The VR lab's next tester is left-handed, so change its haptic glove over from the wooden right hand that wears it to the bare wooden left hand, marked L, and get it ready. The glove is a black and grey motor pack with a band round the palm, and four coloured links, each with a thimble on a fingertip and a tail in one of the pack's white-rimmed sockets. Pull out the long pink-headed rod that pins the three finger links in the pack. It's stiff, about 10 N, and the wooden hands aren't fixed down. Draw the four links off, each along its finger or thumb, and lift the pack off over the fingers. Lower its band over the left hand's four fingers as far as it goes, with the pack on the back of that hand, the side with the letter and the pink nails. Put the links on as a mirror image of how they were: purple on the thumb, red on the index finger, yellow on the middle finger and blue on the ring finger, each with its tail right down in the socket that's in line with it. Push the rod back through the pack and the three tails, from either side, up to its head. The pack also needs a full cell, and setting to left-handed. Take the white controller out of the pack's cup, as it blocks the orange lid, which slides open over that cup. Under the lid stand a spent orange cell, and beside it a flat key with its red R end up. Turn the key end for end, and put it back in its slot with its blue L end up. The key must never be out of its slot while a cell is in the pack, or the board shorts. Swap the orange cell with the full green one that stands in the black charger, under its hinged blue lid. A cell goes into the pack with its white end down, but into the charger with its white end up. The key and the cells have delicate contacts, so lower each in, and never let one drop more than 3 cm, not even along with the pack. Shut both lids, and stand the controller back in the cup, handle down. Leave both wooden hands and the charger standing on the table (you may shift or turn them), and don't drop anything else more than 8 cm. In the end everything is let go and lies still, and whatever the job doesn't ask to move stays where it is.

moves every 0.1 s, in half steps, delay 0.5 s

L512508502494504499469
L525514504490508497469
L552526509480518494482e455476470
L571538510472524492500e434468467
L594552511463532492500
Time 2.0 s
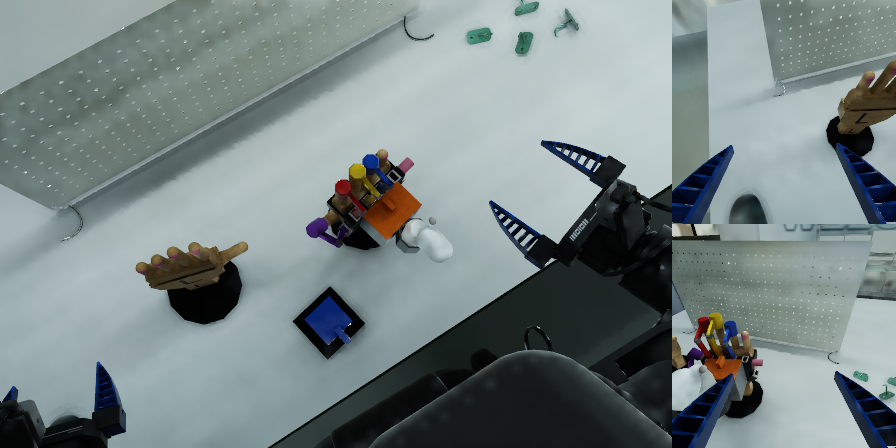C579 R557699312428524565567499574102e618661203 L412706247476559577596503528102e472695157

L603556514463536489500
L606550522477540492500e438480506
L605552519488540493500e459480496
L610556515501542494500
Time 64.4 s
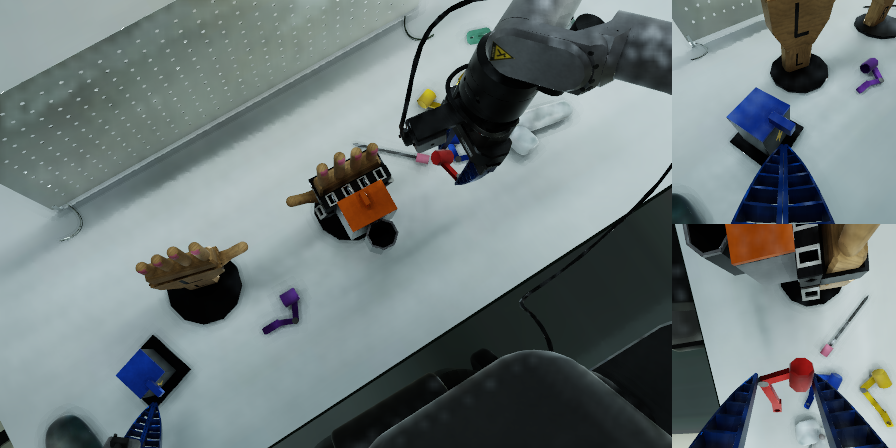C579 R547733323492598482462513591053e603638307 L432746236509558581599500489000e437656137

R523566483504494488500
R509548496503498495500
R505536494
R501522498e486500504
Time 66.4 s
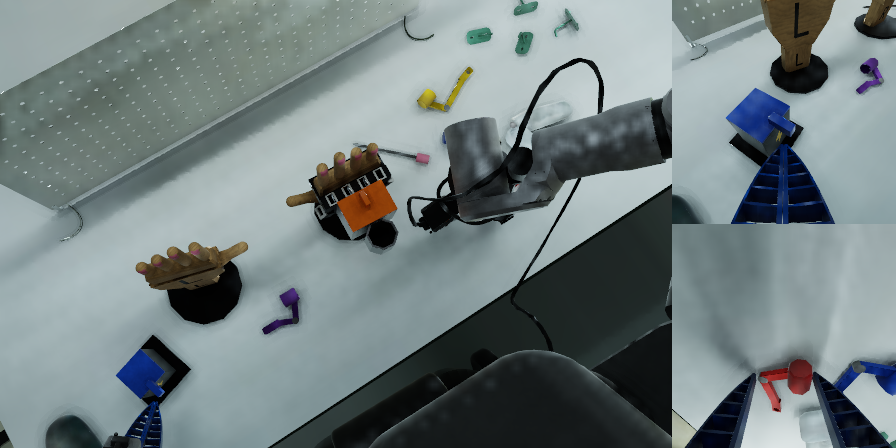C579 R564762322525596515448500586064e595651307 L432746236509558581599500488000e437657138

R461424497490502528500e544426498 L502462510
R442414499483504545500e562416485 L494454508
R425410497479506557500 L491454509
R420410497479510557500 L484456514
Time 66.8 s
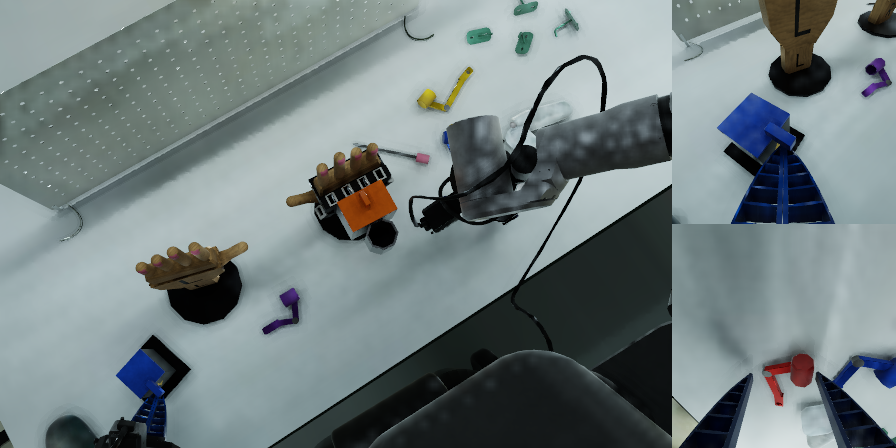C579 R564757321524596514449500586064e598647307 L433748241509558581599501488000e435658140

R419414491479510557500 L479460518
R416418487483512550500 L474466524
R422424486486514540500 L469468529
R409432475485512537500 L469476529
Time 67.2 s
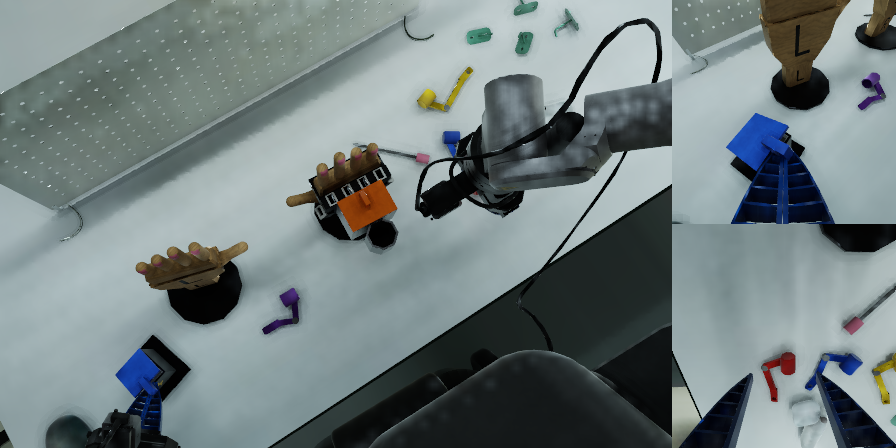C579 R551741318493600500451496587064e607634305 L432740244509558581599501488000e432653141

R404440472484510535500 L468486526
R408454472484508530500 L472492524
R411466471485506528500 L474496523
R436480480489504521500e495538506 L482498518
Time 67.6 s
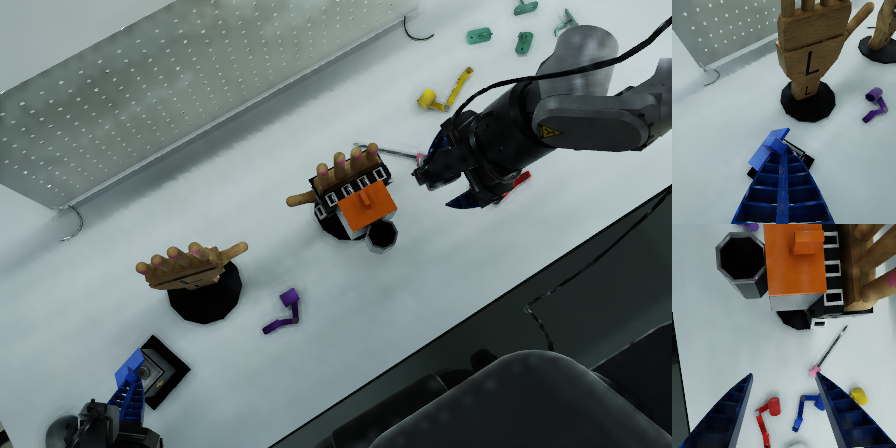C579 R533723315457590489461493592064e614626301 L427733248510558581599500488000e427647144

R459486487491502513500e497532501 L485500512
R483494493495502506500 L490500506
R495500497 L494500503
hold
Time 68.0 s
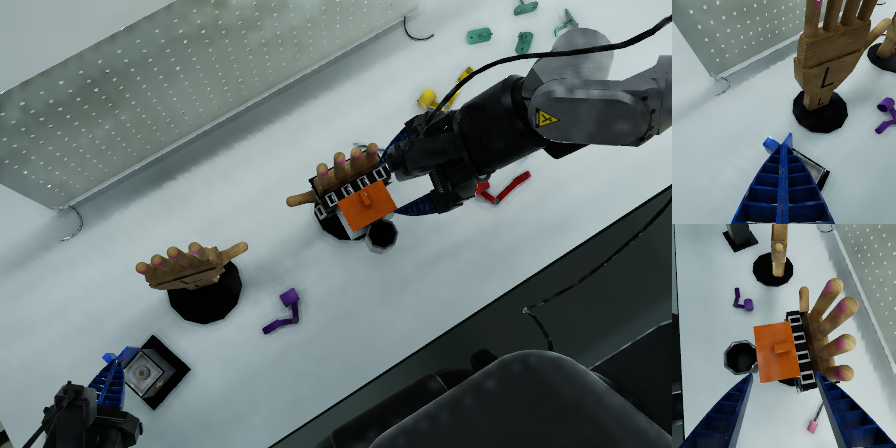C579 R514713309437576483469495595064e614628301 L421731253510558581599500488000e423645148

hold
hold
hold
hold
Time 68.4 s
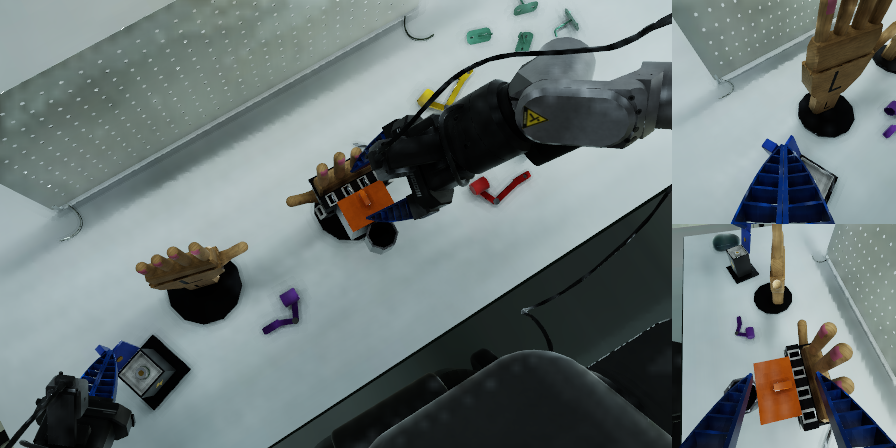C579 R508711308432571481470497595064e613632302 L419731255510558581599501488000e422645150

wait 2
R500500500500500500495 L505498496
R500500500500500500495 L509496491
R500510500500500500493 L518494487
R500518500500500500493 L522492484
R503530499501500498493 L519494485
R502534501501498498493 L516494486
R501528498498498499493 L511496492
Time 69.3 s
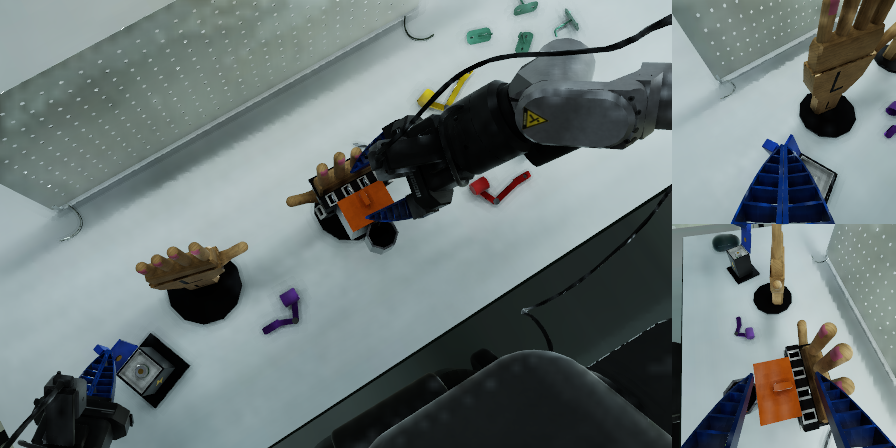C579 R508711308432571481470497595060e613633302 L419730254509558581599501488000e422645150

R500522500498500499493 L506500497
R504512497500500500493
R505504494500500500493
R511500483500500500493
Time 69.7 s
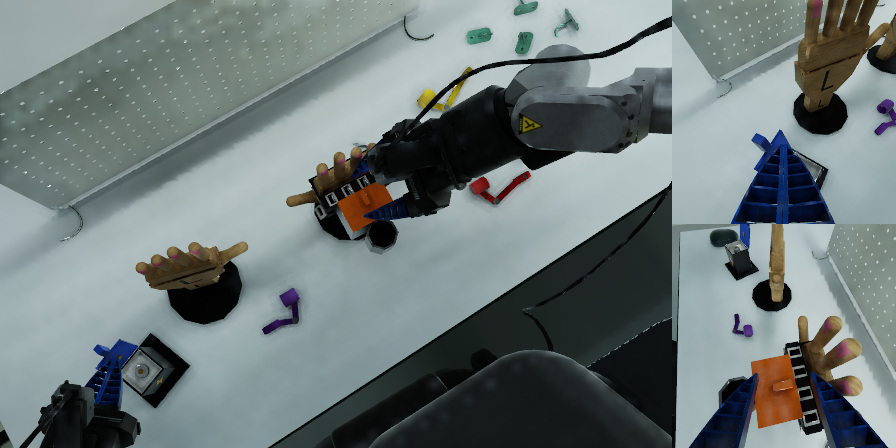C579 R508716308432571481469496595050e612635302 L422729252509558581599501488000e424644147

R515500476501500498493
R522502466501500498494
R525502461
R525502461
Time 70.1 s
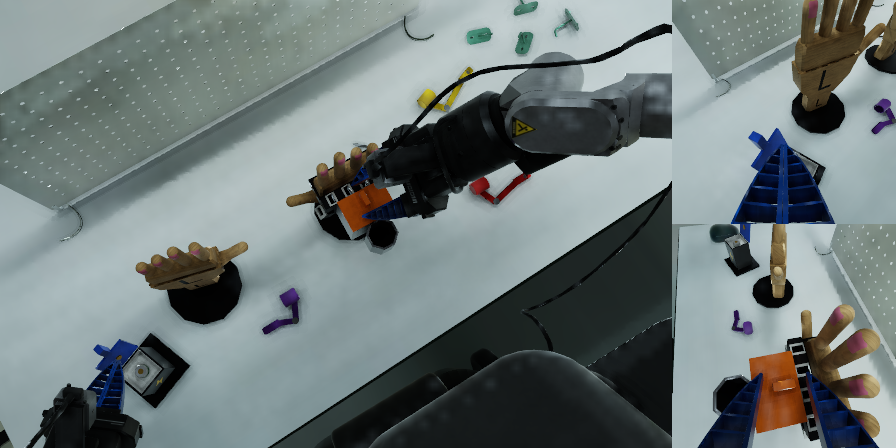C579 R508719307432571480469497595041e612636302 L423729251509558581599501488000e424643147

R523502465
R516502474
R512502481
R507502490
